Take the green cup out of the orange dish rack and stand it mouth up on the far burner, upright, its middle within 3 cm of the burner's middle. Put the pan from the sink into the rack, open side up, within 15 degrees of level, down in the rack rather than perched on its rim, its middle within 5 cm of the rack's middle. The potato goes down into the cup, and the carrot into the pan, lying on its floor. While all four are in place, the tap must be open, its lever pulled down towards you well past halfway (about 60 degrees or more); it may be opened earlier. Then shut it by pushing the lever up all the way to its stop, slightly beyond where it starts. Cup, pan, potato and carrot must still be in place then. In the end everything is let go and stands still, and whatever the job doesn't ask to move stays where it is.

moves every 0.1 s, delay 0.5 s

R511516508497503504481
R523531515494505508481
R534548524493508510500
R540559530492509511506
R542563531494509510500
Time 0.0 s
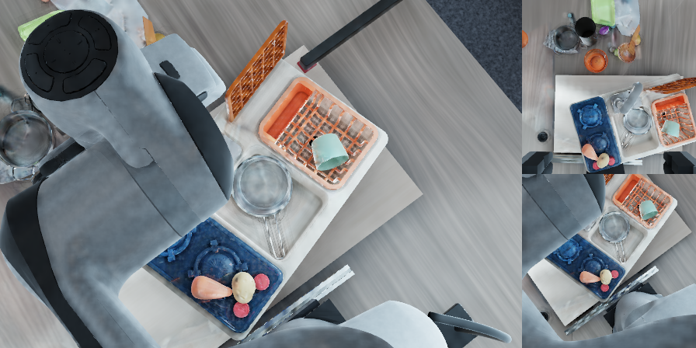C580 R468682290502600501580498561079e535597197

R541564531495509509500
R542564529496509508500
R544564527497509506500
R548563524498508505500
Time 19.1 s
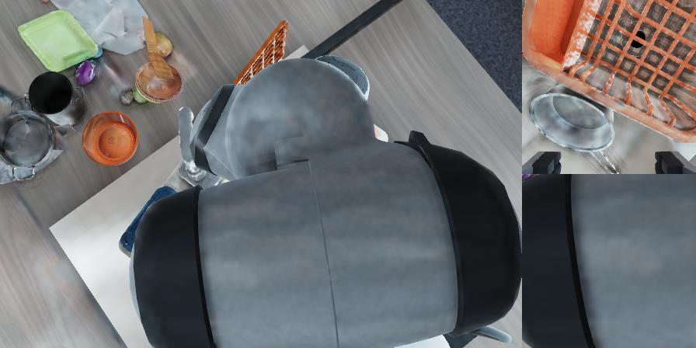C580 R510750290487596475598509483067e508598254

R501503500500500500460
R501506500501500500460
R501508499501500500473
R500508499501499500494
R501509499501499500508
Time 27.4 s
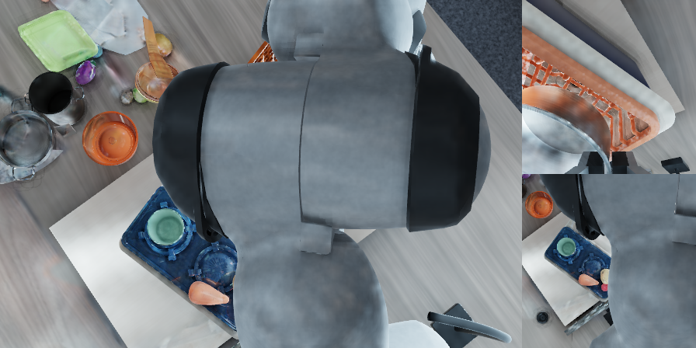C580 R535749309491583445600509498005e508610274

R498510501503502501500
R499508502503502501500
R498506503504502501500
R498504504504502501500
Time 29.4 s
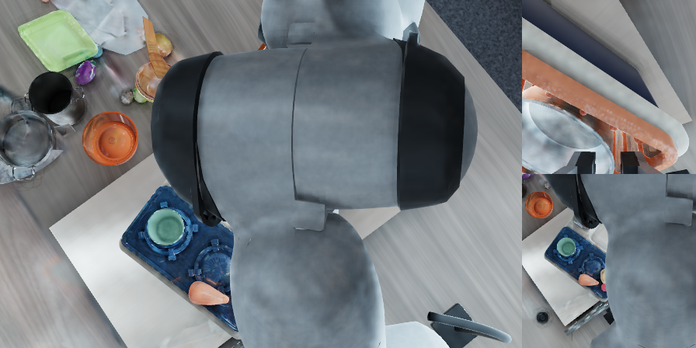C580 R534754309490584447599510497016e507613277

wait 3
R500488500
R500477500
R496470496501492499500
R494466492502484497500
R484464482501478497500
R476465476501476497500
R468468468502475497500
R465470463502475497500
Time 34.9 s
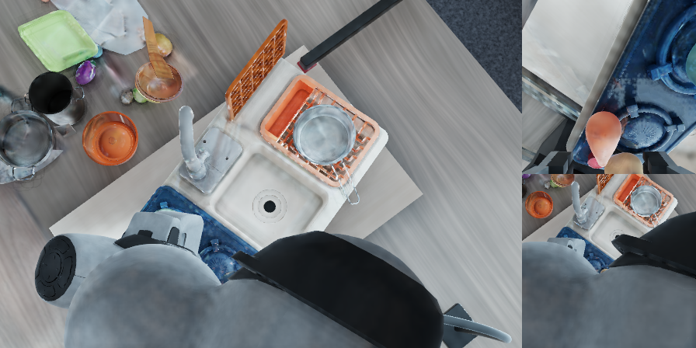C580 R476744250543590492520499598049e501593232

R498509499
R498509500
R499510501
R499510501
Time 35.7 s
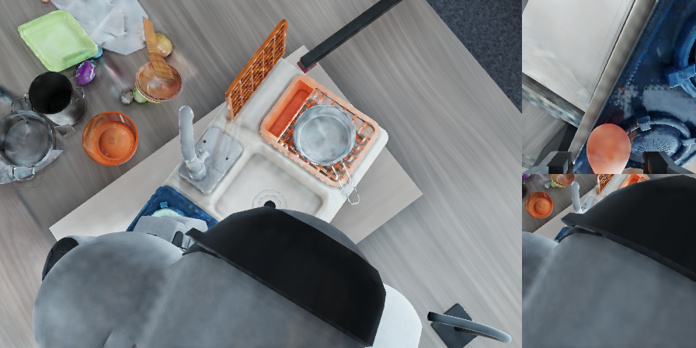C580 R477749249544590491522499598049e494595235

R497501502
R497500502
R498500502
hold
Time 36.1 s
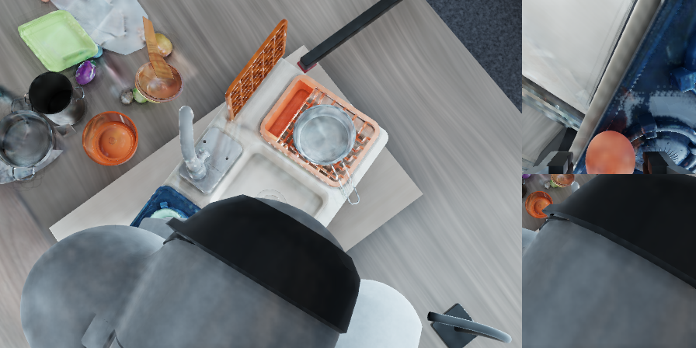C580 R477751249544589491522500598049e491596237

hold
hold
hold
R500500500500500500495
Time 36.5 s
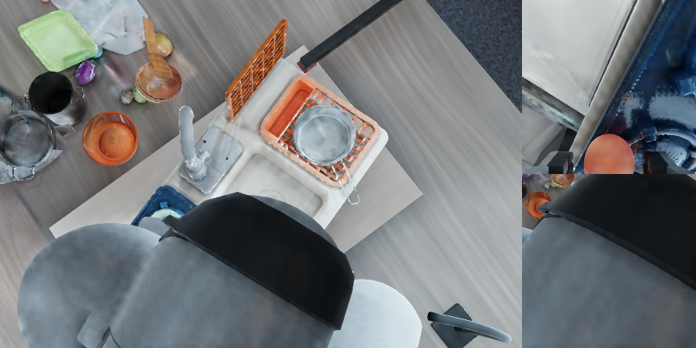C580 R477751249544589491522500598049e490596237

R500500500500500500495
R500500500500500500494
R500500500500500500494
R500500500500500500495
R500500500500500500494
R500500500500500500495
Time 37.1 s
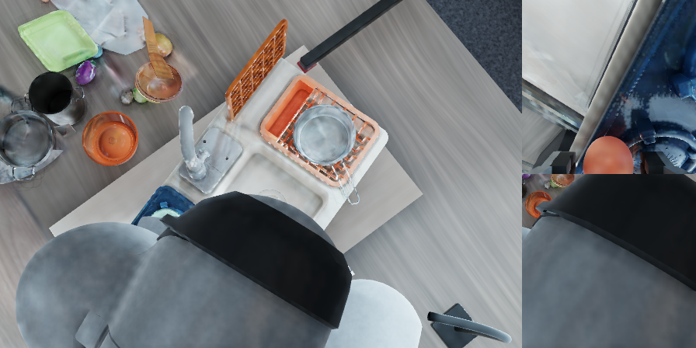C580 R477751249544589491522499598043e490596238

R500500500500500500494
R500500500500500500494
R500500500500500500495
R500500500500500500495
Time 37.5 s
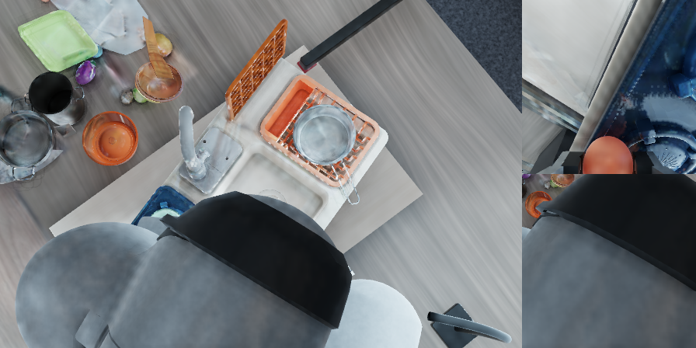C580 R477751249544589491522499598033e490596238

R500491500500500500507
R500481500
R506472506499507497500
R512464512498514494500
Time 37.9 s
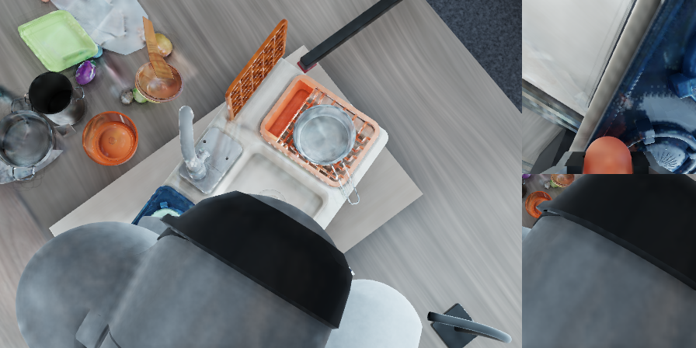C580 R477751249544589491522499598029e490596238

R521461523497521496500
R528462533496525499500
R536466541496527503500
R541471546496527505500
R543477550497526506500
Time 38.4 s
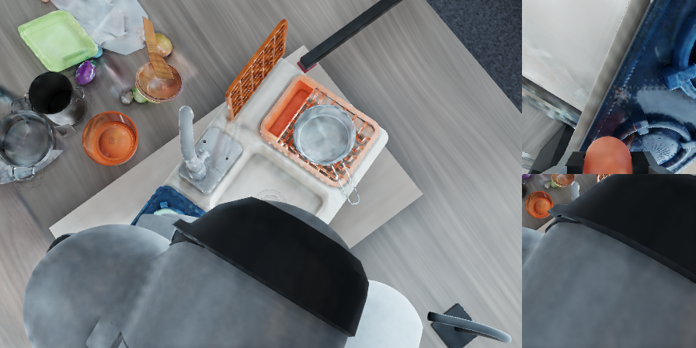C580 R478749250546588490524498597029e493595236

R544481552498525506500
R544488554499525505500
R544493556499524504500
R543500557500524503500
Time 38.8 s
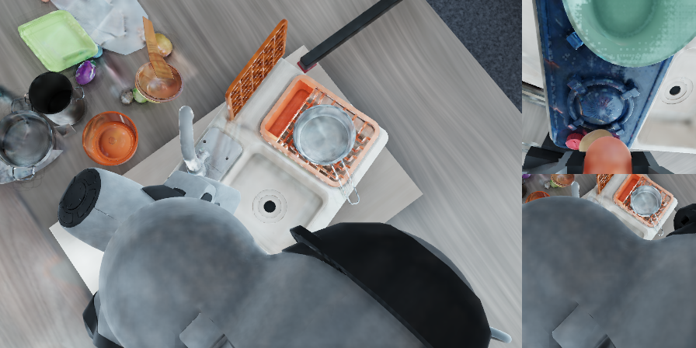C580 R486740261546586477548497588029e506592234

R541506558500524502500
R538515557499524501500
R534522557500525501500
R530530554501524500500
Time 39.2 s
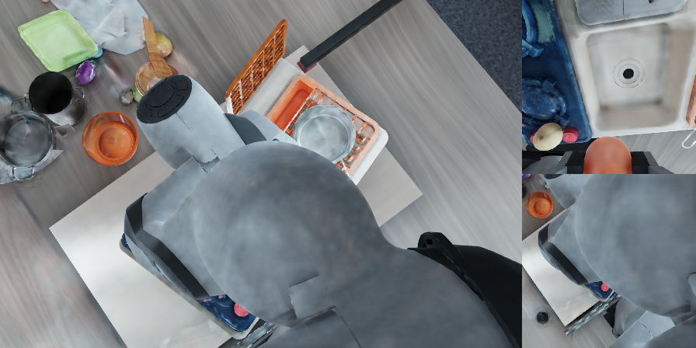C580 R500735278532588466572500569029e514592236

R527537552502524499500
R519544540502521499500
R513548530501519499500
R505548518501511500500
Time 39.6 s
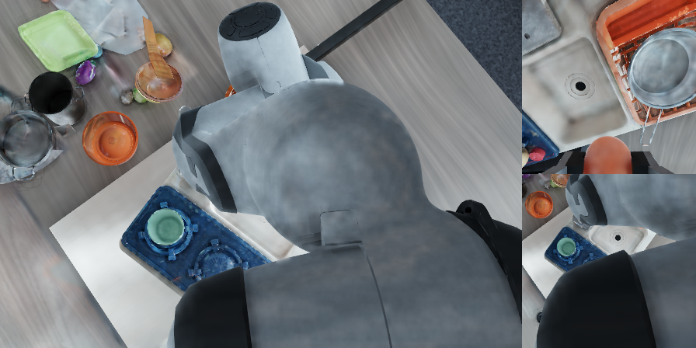C580 R514735295522590462588499547029e513594245

R499545511500505501500
R495530507
R494517506500500503500
R494505506501500504500
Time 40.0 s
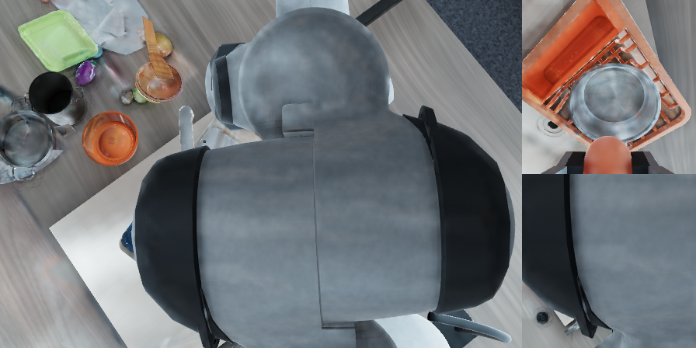C580 R523744309513591460597496522029e507601261

R494499506502500504500
R494497505502500504500
R494497504502499504500
R495497503502499504500
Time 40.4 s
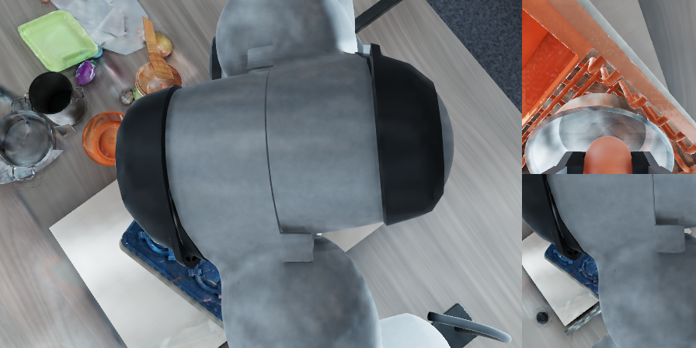C580 R525756311513590458599493515029e502609273

R496497502501499503500
R497497500
R498497499
R498498499
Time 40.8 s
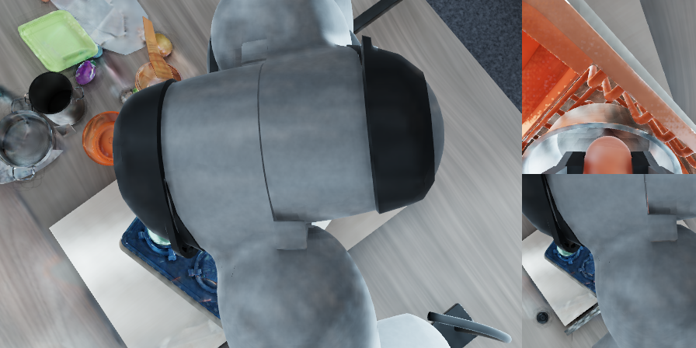C580 R525758312512590458599494514029e501611274

R499498498
R499499498
R500500497
R500500497
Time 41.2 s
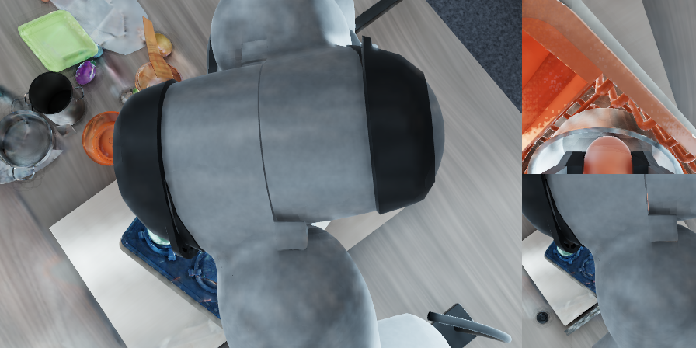C580 R524757312510591459599496515029e501611274

R500500497
R500500498
hold
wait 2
R500499500500500500514
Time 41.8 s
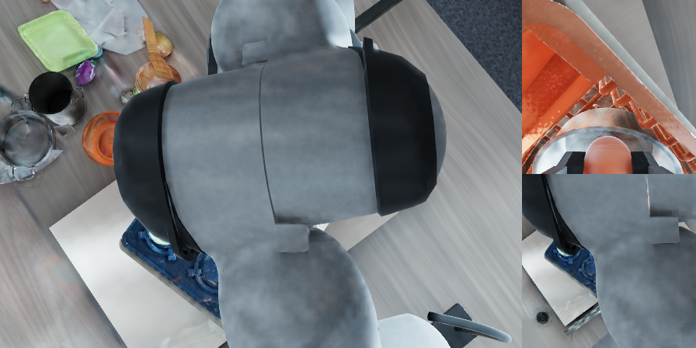C580 R523757313509591459599497515029e501610274

R500499500500500500513
R500500500500500500508
hold
hold
hold
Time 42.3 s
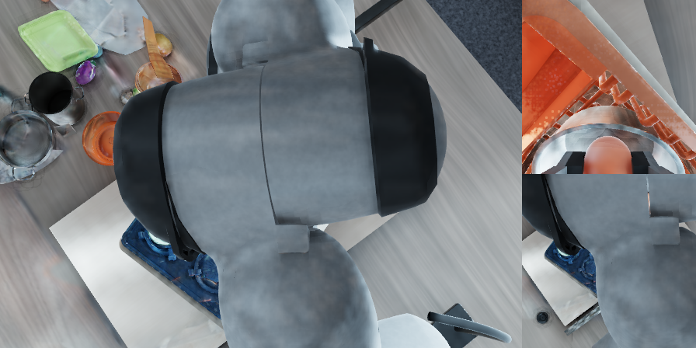C580 R523757312509591459599497515031e501610274

hold
hold
hold
hold
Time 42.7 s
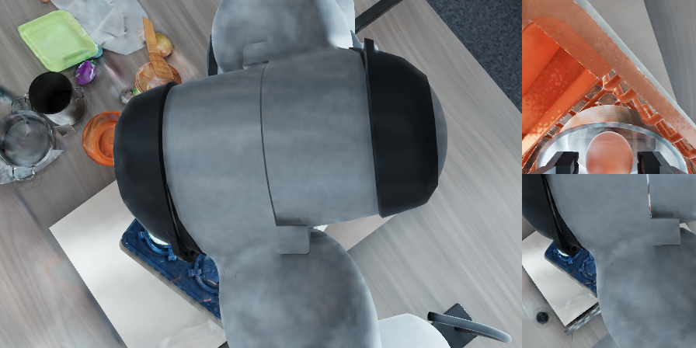C580 R523757312509591459599497515041e501610273

R500489500
R500477500
R497465491499496500500
R495457482498492500500
R488457463496486500500
R482459448494482501500
R476465437493481500500
R473470433493480500500
R471475432493480499500
R470478433494480499500
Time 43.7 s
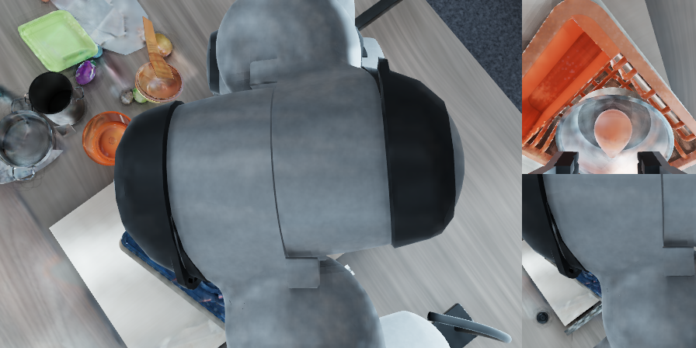C580 R522749310510590458598499520041e503605267

R468483435496480497500
R466486437497480496500
R466491440499481495500
R467495443500481494500
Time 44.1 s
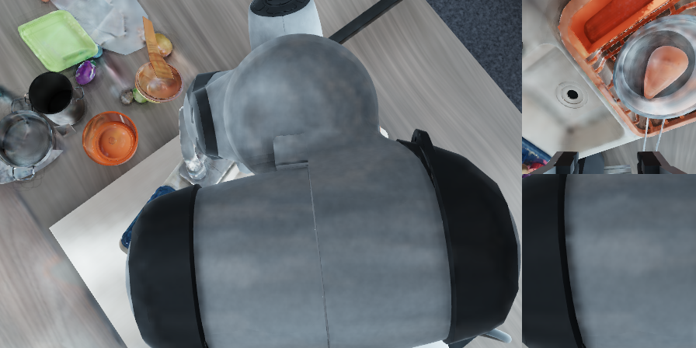C580 R515740293517586452592504540041e508597252

R471499451502483493500
R474503458503486493500
R479508467505489494500
R482513474506491496500
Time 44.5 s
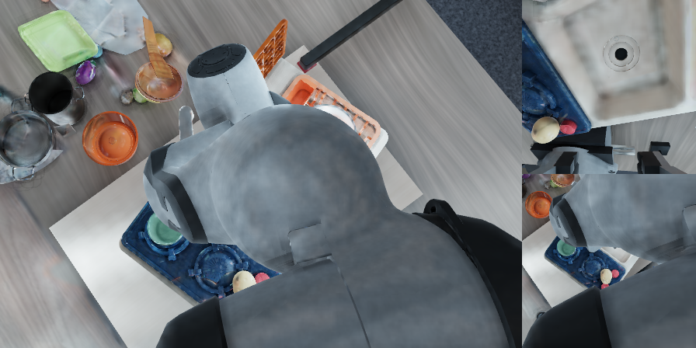C580 R504736274527582450582508557041e512593240

R489512485506495498500
R494509493505498498500
R497507499503500499500
R498505502503501499500
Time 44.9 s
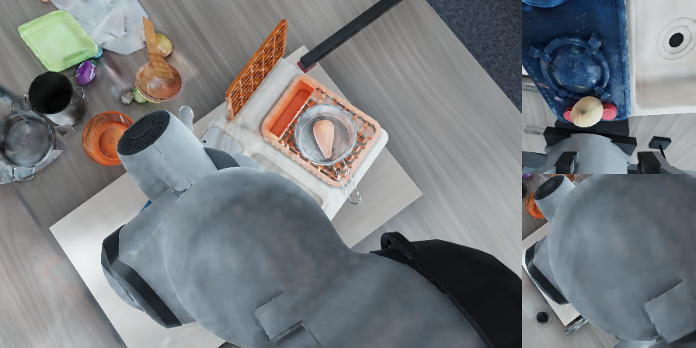C580 R494736258540580456570504572041e511592234

R498505502503501499500
R498505502502501499500
R499505501
R499504501
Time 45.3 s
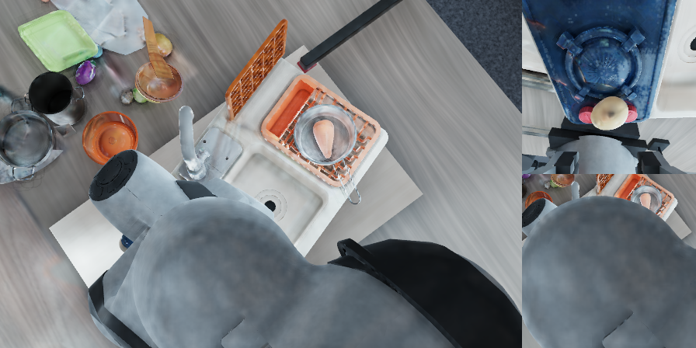C580 R491738253544581462564501577041e509592233

R499502501
hold
R499499502
R498499503
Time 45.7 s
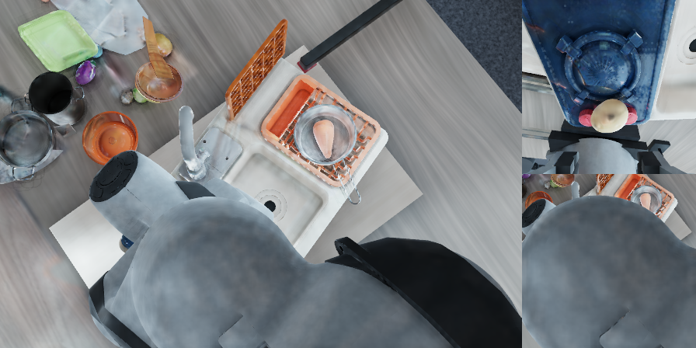C580 R491739253544582462565500576041e509592233

R499499502
hold
hold
hold
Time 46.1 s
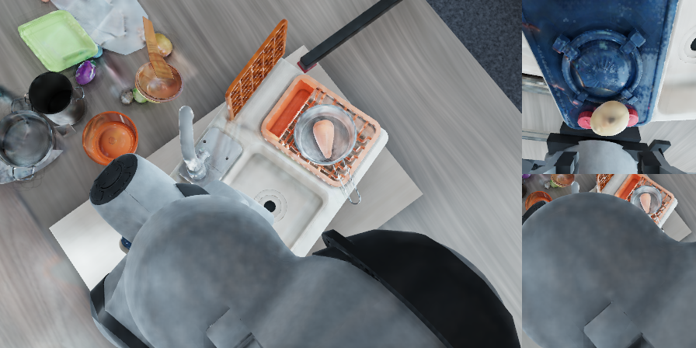C580 R491740253545581463565499576041e507592234

hold
R502502500500500498516
R502505499499500496516
R503507499499501495509
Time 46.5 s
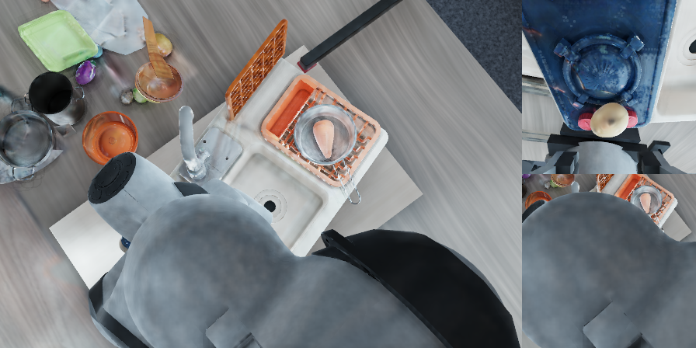C580 R490740253544582463565499576041e507592234

R502507499499501495500
R502508499498501494500
R502509499497501493500
R502510499497502492500
R502508499497502493500
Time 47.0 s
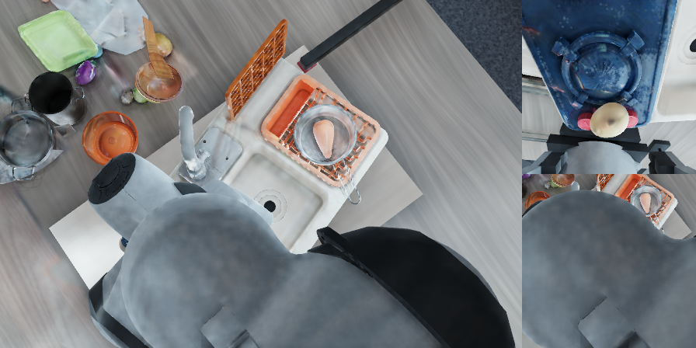C580 R491740253545581463565498576058e506592235

R501508499497502495500
R501508498498502496500
R501508497498502497500
R501507497498502498500
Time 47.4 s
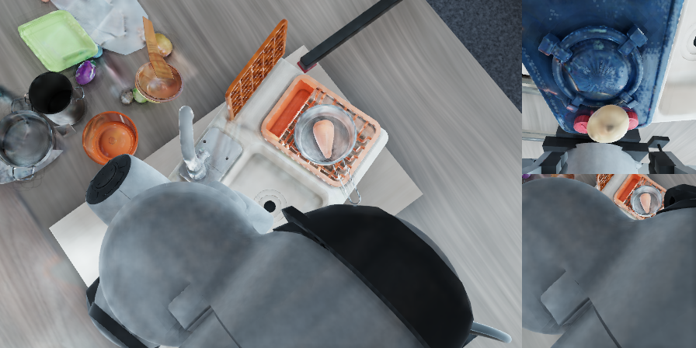C580 R492742253549578461566496575057e501593238

R500508497
R500509496
R500510496
R499509496
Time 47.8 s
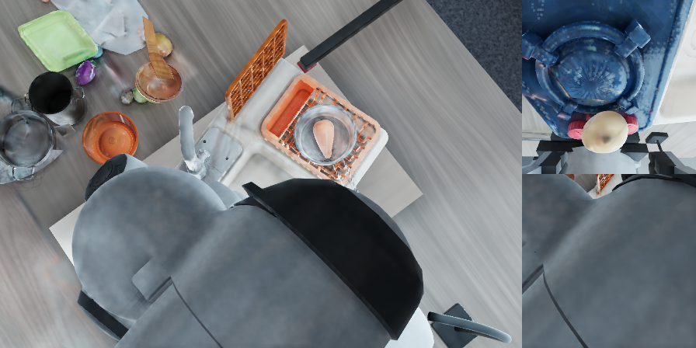C580 R493745252553575460566494575057e496595242

R500509497
R500509497
R500510497
R500509497
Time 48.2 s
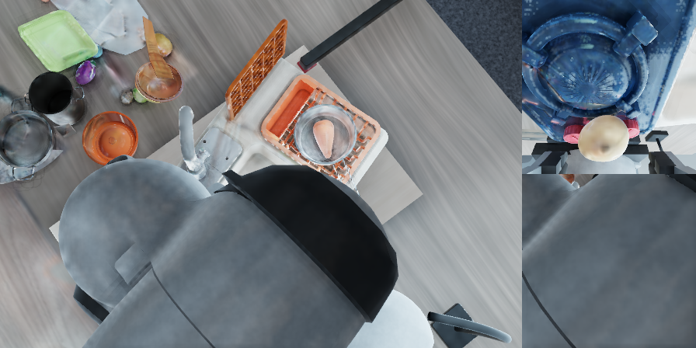C580 R493747252554573459566493575057e493597244

R499507497
R498504498
R497502498
R497502499
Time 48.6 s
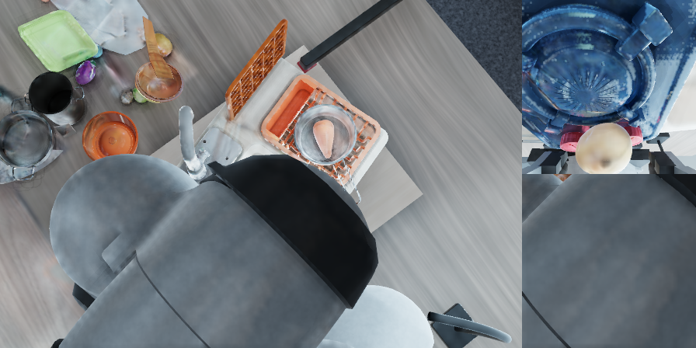C580 R494749251555573459566493575057e491598245

R497501499
R498501499
hold
hold
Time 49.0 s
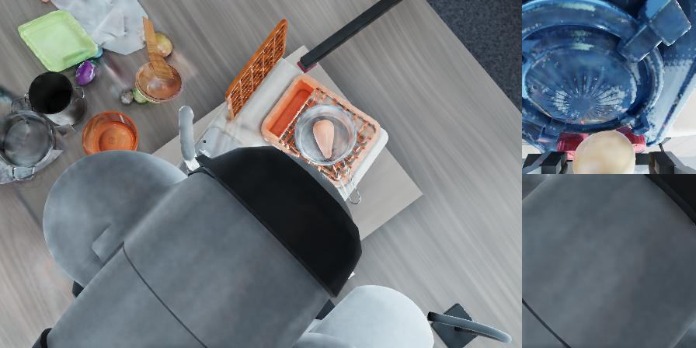C580 R495750251555573459566493575057e489599247

hold
hold
R501500500500500500495
R501500500500500500495
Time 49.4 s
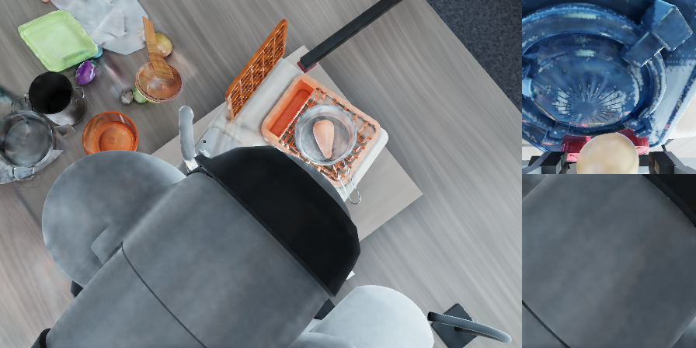C580 R494751251553573458567493574057e489599247

R501500500500500500494
R501500500500500500494
R501500500500500500495
R501500500500500500494
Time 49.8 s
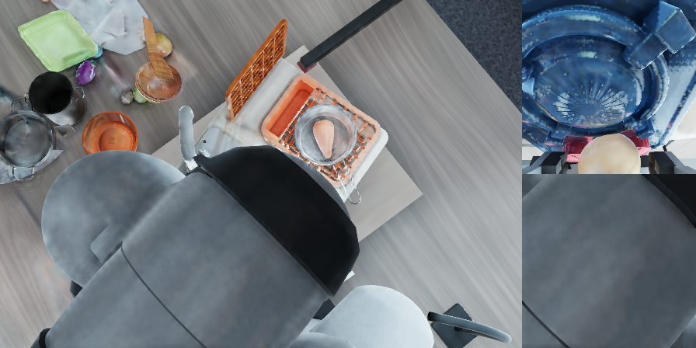C580 R494751251553573458567494574055e488599247

R501500500500500500494
R501500500500500500494
R501500500500500500494
R501500500500500500495
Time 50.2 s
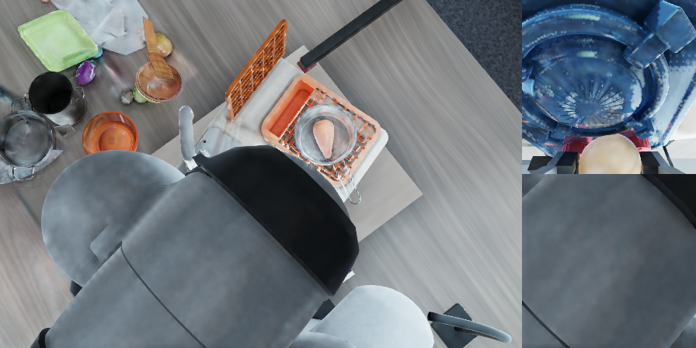C580 R494751251553573458567494574041e488599247

R501500500500500500494
R500500500500500500507
hold
R500491500
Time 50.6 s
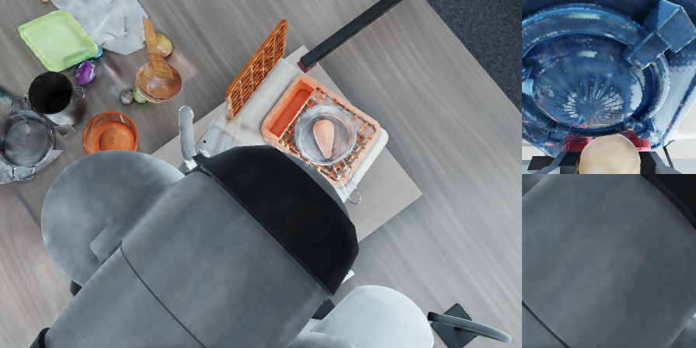C580 R494751251553573458567494574036e488599247

R500483500
R495474503503501504500
R490465506505502508500
R480459513509504512500
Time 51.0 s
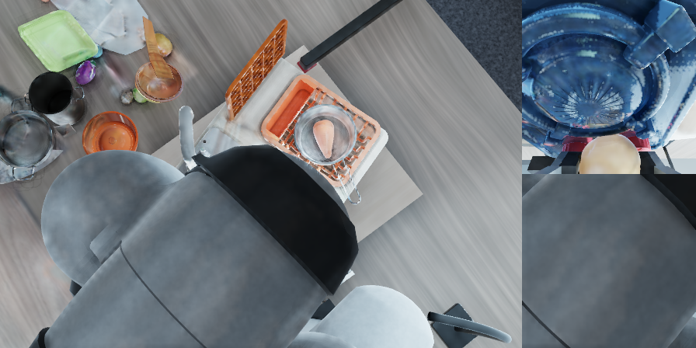C580 R494751251553573458567494574035e488599247

R473456518511505514500
R468459521512506515500
R467463522512507514500
R470469519511507512500
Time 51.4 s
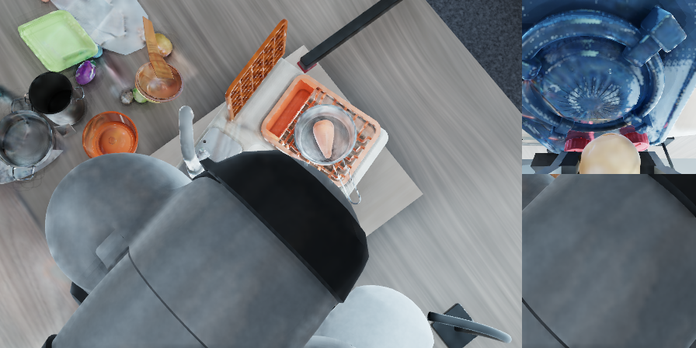C580 R493749251552574458567494574035e491598245

R468476520512508512500
R465482524512508512500
R469487521510507510500
R471494520510507510500
